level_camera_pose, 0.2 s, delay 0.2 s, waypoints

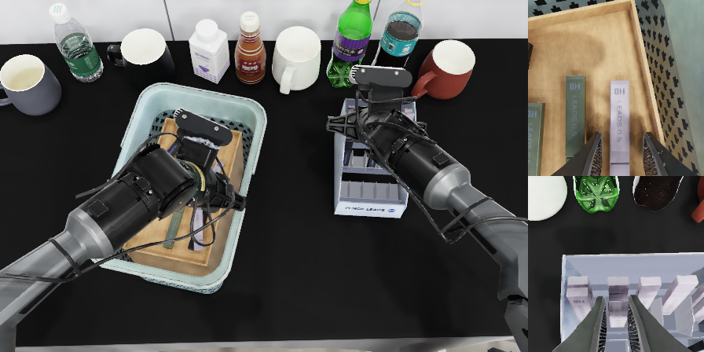R 179 718 421, 5 79 62, 100 -1 -7, 13. L -74 704 297, 15 92 37, 92 1 -39, 27. Camera 856, 1 91 41, 100 -1 0
R545680355505579562600499493013 L481676324515592537592501461027

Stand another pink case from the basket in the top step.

R545679355505579562600499493010 L481676324515591538593500462025
